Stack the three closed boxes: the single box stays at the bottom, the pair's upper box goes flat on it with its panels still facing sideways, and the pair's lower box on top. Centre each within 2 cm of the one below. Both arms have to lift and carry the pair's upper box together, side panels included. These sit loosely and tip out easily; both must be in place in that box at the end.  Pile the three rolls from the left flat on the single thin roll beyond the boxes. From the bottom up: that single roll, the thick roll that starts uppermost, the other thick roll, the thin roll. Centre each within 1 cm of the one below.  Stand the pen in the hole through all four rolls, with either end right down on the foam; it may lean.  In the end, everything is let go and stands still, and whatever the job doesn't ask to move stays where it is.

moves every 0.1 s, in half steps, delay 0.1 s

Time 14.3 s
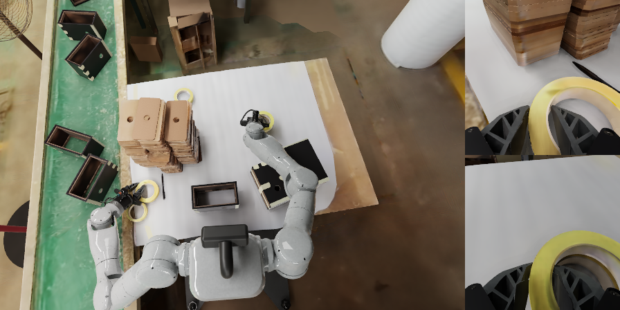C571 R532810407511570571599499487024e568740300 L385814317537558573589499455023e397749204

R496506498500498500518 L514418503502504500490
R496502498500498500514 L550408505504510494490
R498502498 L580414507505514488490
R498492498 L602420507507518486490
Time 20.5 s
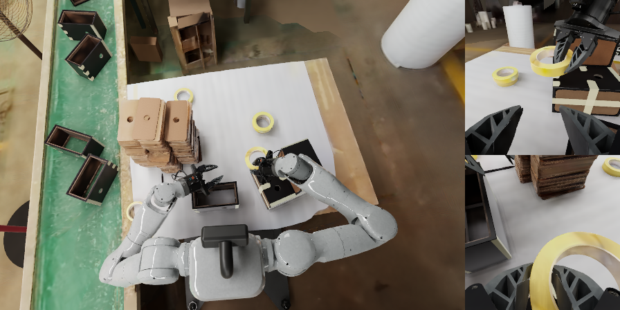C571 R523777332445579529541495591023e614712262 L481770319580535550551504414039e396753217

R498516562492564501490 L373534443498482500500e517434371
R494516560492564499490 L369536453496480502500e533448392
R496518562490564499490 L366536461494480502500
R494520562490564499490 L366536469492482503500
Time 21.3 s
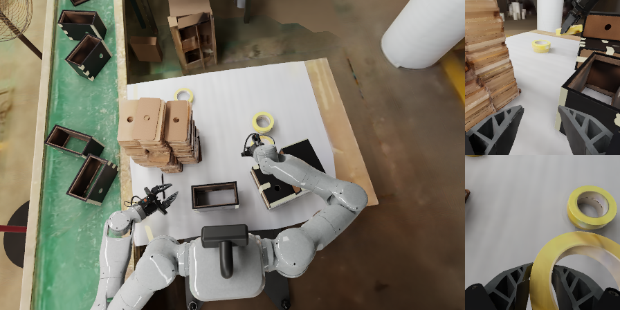C571 R525785358492586551599501515023e599723285 L429783305566540563569499428039e401737188

R493512546492544499490 L369544475489478507500
R494508532496530500490e459494537 L372546471489478507500
R497504520498518498490e474484526 L372548469491478507500
R499500510498508498490 L374550466489478509500
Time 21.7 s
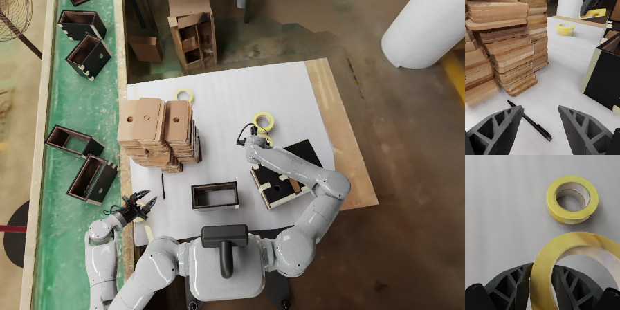C571 R524787365504588548600500491023e590725294 L402792299554548569579498439039e401735187

R500498504 L376550466489476509500
L394544469491480509500e500510506
L410540474491482507500e499512508
Re502478506 L439524486496488506500
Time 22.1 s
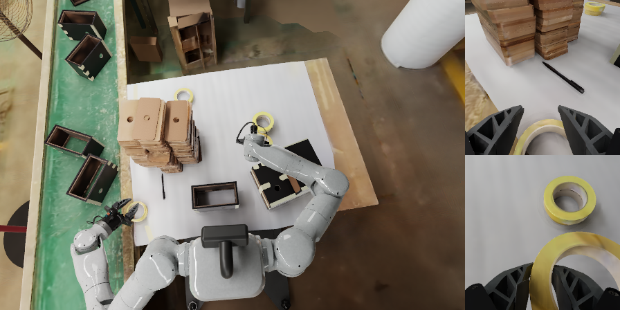C571 R524787365505588547599500490023e589723296 L381802292541556572588499452039e401736187

Re502474506 L460516491498492504500
R504498502 L480506499
L494502500
hold
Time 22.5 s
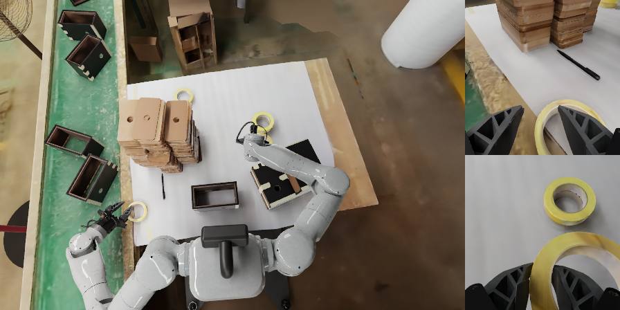C571 R524787365505588547599500490023e589721296 L376804291537557573589500455039e400737188

hold
hold
hold
hold
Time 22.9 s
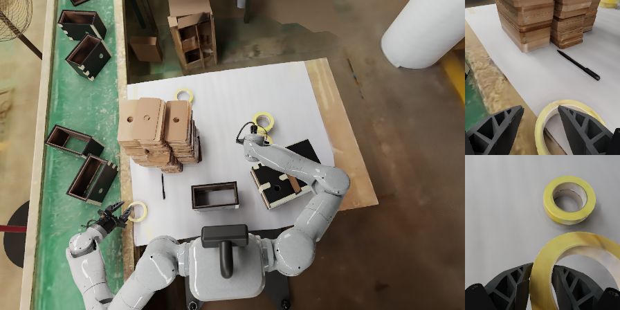C571 R524787365505588547599500490023e589721296 L376804291537557573589500455039e400737188

hold
hold
R501502514504500498490 L500512500
R504506528506500498490 L500522500
R510518563512500497490 L500544500
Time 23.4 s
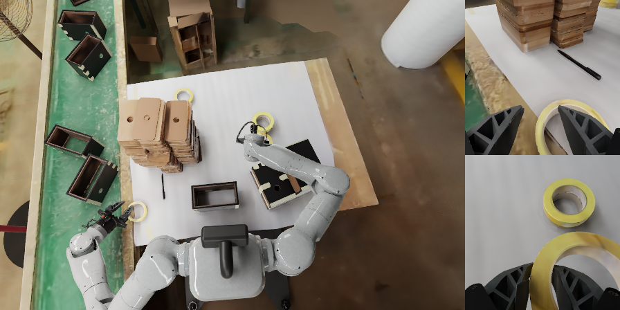C571 R525787368505587550599500490023e588721297 L376806291537557573589500455039e400738189

R516528591518500495490 L500558500
R522538614522502495490 L502550498498500498490
R524542628524504496490 L500536500498500500490
R524544618522504493490 L500518502500500500465
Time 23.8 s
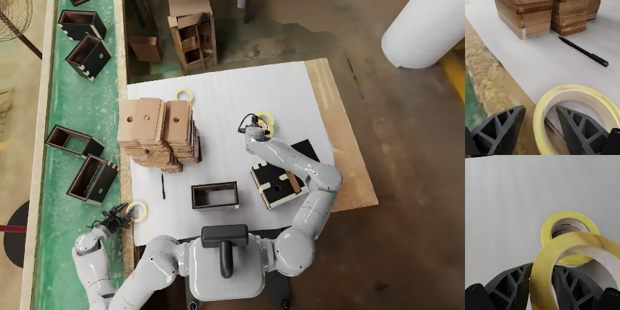C571 R529793392507576564599499489023e581724300 L375815291537557573589500455030e400741192

R521542606520504493490 L502506500500500500469
R514548565512502497490 L500502500500500500484
R508554529 L500502498500500500486
R502546506 L500488498500500498486
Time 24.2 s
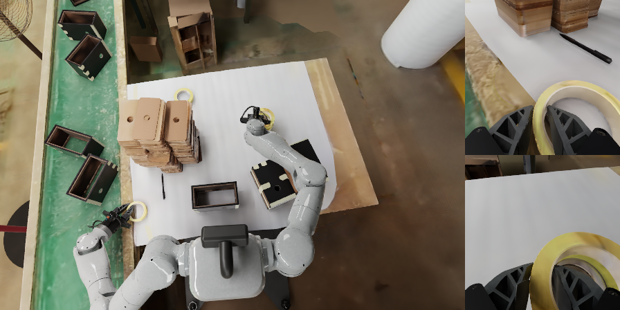C571 R532801407510569571599498488023e572728303 L375816291537557573589501455014e400741192

R500532500 L500472498500500498486
R498516500500500498517 L510442503
R498506500500502498517 L522420505500502498490
R498502500500500500514 L561422518504508496490
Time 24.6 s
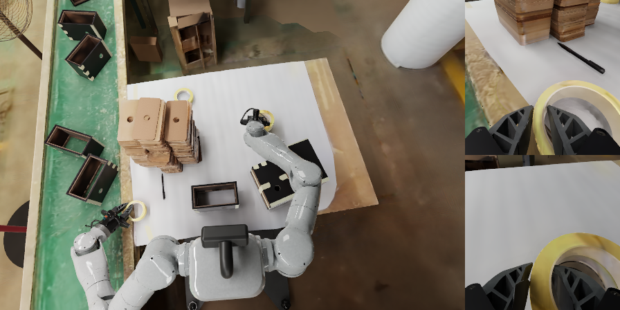C571 R532805407511569571599497487037e570730304 L378806292538557573589499454014e401738189

L594436528509512493490
R500492498 L618444534509514489490
R500482498 L626444538509514489490
R500454496500498500500 L632444537509516489490
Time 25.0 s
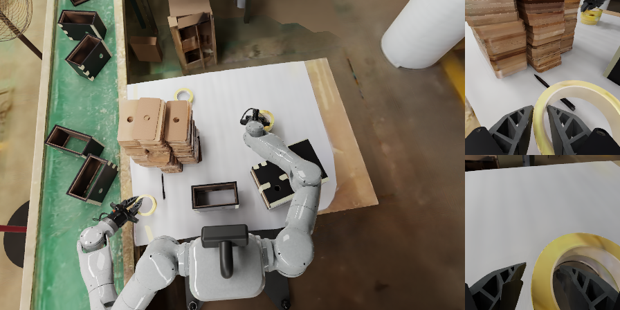C571 R531804407510569571599498488039e572729303 L399793299548550572585496447014e404737185

R501434492500496500500 L634446533509518489490
R498426466502478500500 L634446529507518488490e512516501
R498430438502462500500 L634444529507516488490e508522507
R504444410498448498500 L634444531509518491490
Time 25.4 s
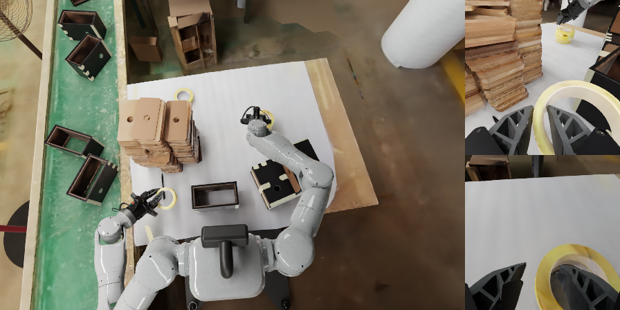C571 R531790400500569572600497503039e583723298 L426783306559542569578493437014e404739186

R503448396498440498500 L636448529507520492490
R505452388498440498500 L638460535504520496490
R507454388498440498500 L642468539504522498490
R505456388498440496500 L641474543504524498490
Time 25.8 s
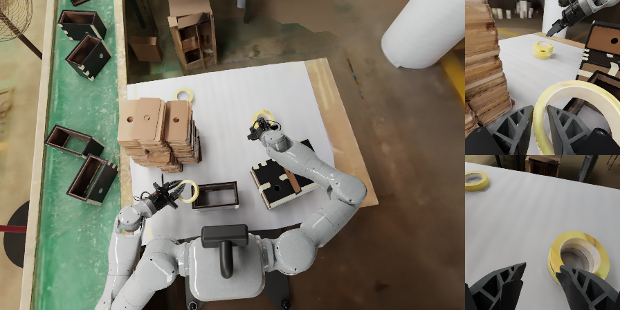C571 R530781377468570563588497548039e603714283 L453775313569539561569493428014e400745196

R509456388498442496500 L641478545506524500490
R507458390498444496500 L639484547504524500490
R509460390498444494500 L641486547504524502490
R507460388499442492500 L639488551504524504490e533574642
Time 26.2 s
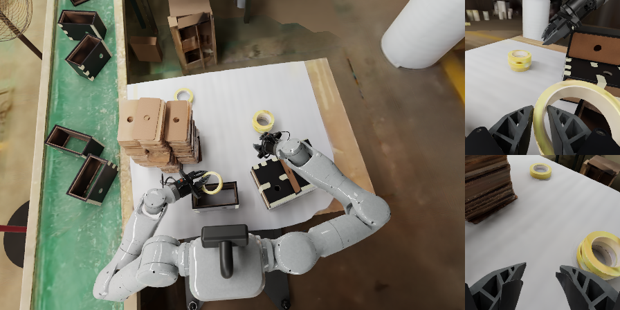C571 R530772353447573543558495581039e612708267 L481773323577539551557495418014e397755219

R507460390499444492500 L641486551504524502490e557570644
R505460394499446492500 L639486553504524502490
R503462394499446492500 L637492553504524504490
R502466414500454494500 L621494548504520504490
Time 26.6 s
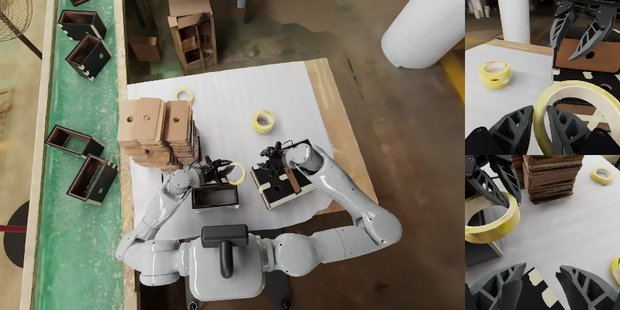C571 R531766332439577519524494597039e616706257 L505772333582540540545498411014e406765244

R503472430500462496500 L605496543502518504490
R503482452500476496500 L572498529500512504490
R502490472500486498500 L545498519502508502490
R499494486500492500500 L522500507
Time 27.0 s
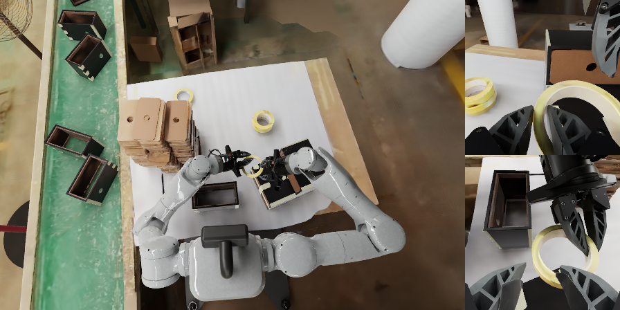C571 R531762319439579504500494600039e617706253 L523771340585542532535500406014e417767262

L508500503
hold
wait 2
R492512501
R484526503500500498500
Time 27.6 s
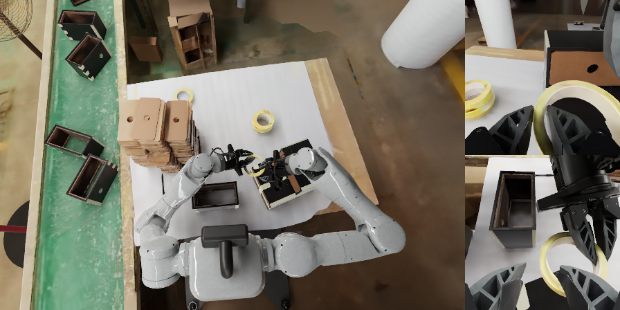C571 R531761319439579504498493600039e616706254 L525771341585542531534500406014e418767264

R470548500498500496500
R458562499498500494500
R464556496498498496491
R474542494498498498491
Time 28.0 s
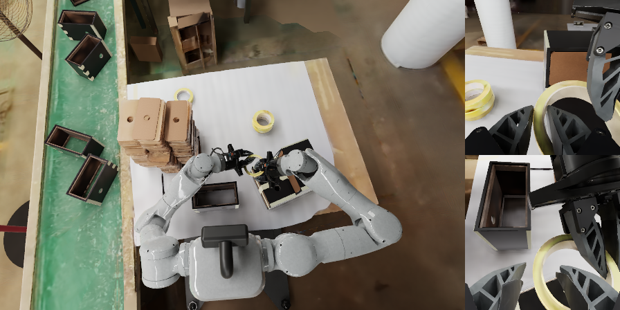C571 R524771319441581504498493600036e615706259 L525771341585542531534500406014e418767264

R488522497498500498465
R494508496498500498469
R498502500500500500484
R498502500500500500488
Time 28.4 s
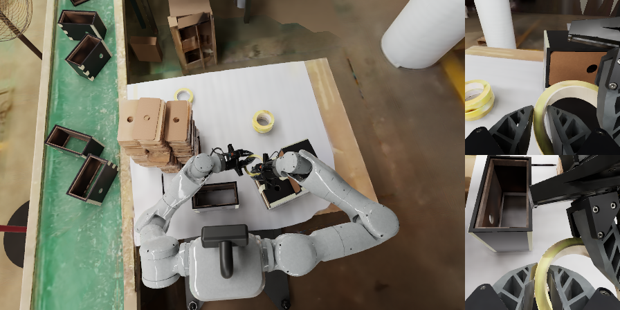C571 R523774319442581504498493600014e615707262 L525771341585542531534500406014e418767264

R498502500500500500488
R498502498500500500488
hold
hold
L500500498500500500523
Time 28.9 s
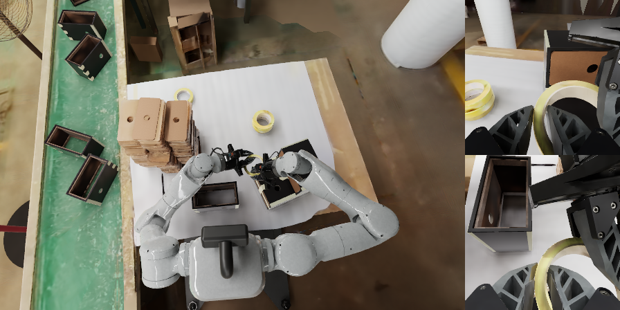C571 R523774319442581504498493600014e615707262 L525771341585542531534500406014e419767264

L500500498500500500524
L500500500498500500518
hold
hold
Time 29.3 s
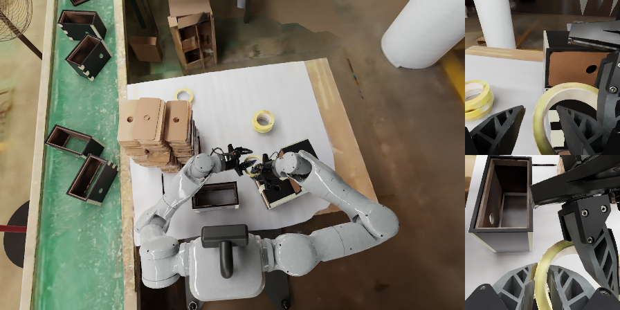C571 R523774319442581504498493600014e615707262 L525771341585542531534500406036e418767264

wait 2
L486494495
L476488492
L445484482502496498500
L422480471502492498500
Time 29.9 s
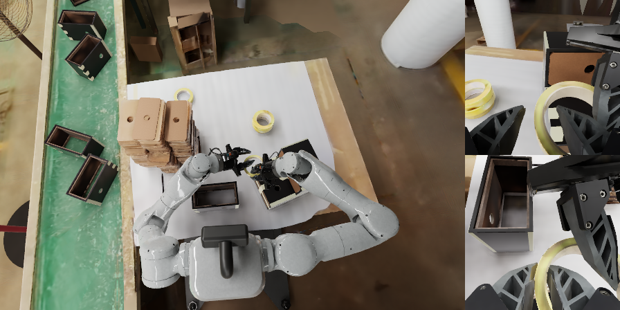C571 R523774319442581504498493600014e615707262 L521769339585542531534500406036e415766261

R501502510500506500490 L394496459502480494500
R501504518500514502490 L381512454503468488500e428486347
R502510534498532502490 L373532445501462486500
R503514548498548502490 L373536443503462486500
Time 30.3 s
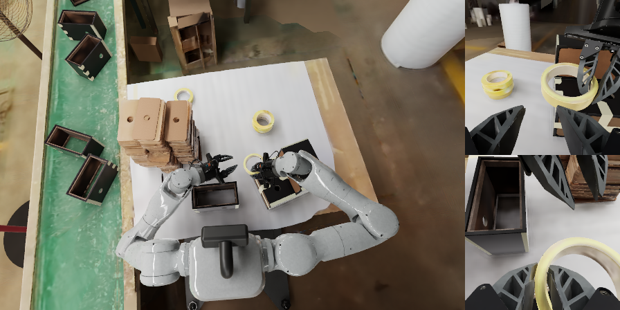C571 R523775323442581511511494599014e614707262 L497768331580533550553500415036e402762235

R502518558498560502490 L371540447501460488500
R500522564496566504490 L369540451497458490500
R500524564496568502490 L367540457495460492496
R500526562496570502490 L364538465492458495500e538444378
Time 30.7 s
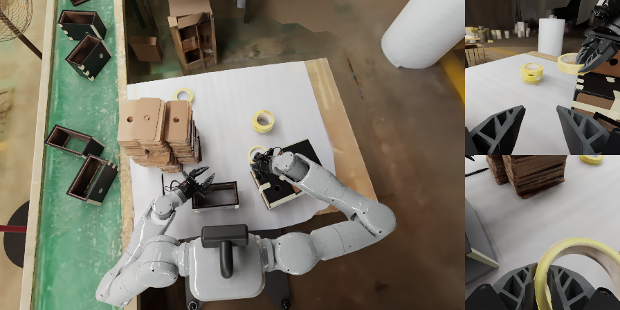C571 R524778336450580534552496585014e613709265 L474773323568526569572496431035e398751206

R498524562496570502490 L359536477490456499500e551460401
R498524562494570502490 L361532485488456501500
R496524566496570502490 L365544485486452505500
R496524566496568500490 L369558477482448507500
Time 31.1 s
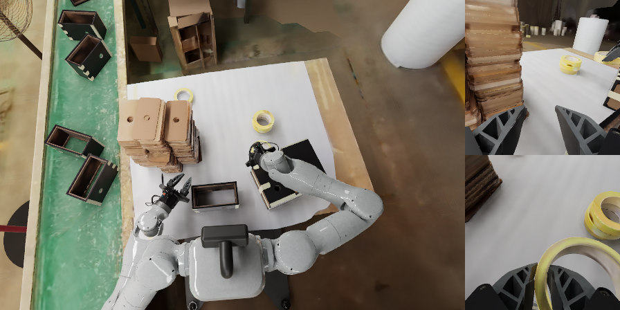C571 R525783352477581554592499539014e605714279 L442782319539532586592491462032e408743186

R496524564494568500490 L384576466477444509500
R494522566496570502490 L394586461477442513500
R494520558498562502490 L422582461479452509500
R495518550496552500490 L440576464480458507500
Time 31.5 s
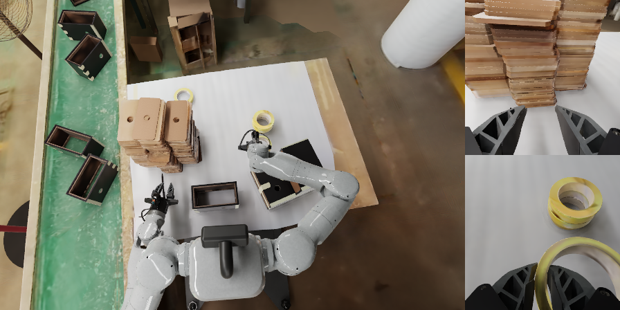C571 R526787363502582557600500495014e594718292 L421796313504545589600496498032e418742179

R496512536496536500490 L464552476486470505500e544524497
R494506524500522500490 L483532487494484504500e534518500
R499504512500510500490 L492516495498492502500
R500502504e496492506 L500506498
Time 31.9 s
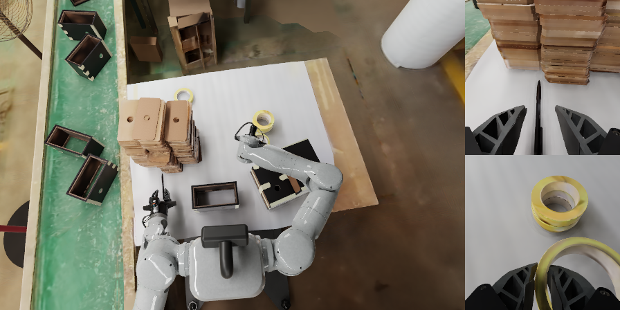C571 R525790370516583553596500472014e584721300 L413806308485553584599500517032e426746178

Re500490502
R502498502
hold
hold
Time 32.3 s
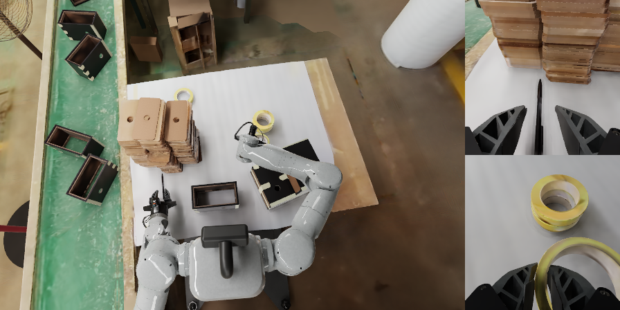C571 R525790370516584553596500472014e583720300 L414806308485553584598500517032e427747178

R503500514502498500490 L500514498
R506500528504498498490 L498528498
R514502559508494497490 L498548498
R515504583512488495490 L500560498
R527504608516488493490 L500550498498500498492
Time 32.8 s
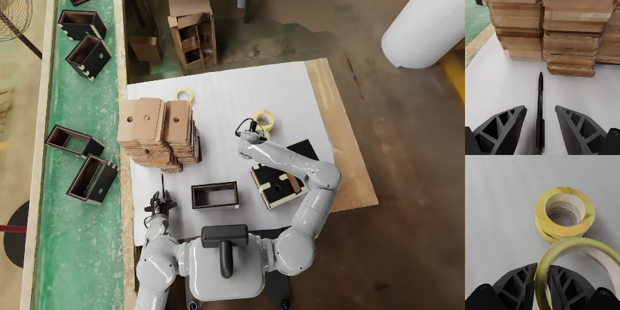C571 R526790379514581557597500476014e582720301 L413812308485552584598501518032e427748179

R528506624518486493490 L502534500498500498492
R529510610516488493490 L502514502500500500471
R526514590514490495490 L502506500500500500474
R515528553508496497490 L500500502502500500488
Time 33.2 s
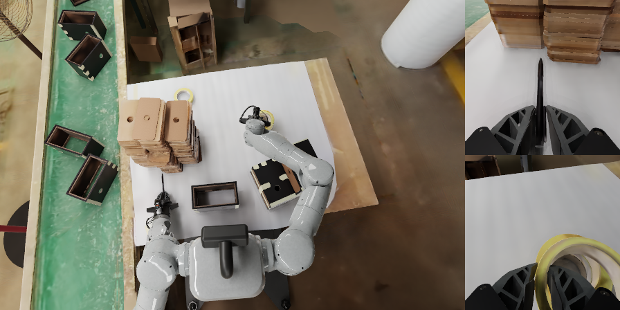C571 R531792404510571570599499488014e576722304 L413818308485553583598500518008e427750181

R511544521 L498500502502500500492
R498540502 L500488500500500500492
R500528498 L500476500500500500492
R500512500500498500518 L502446494504500498492
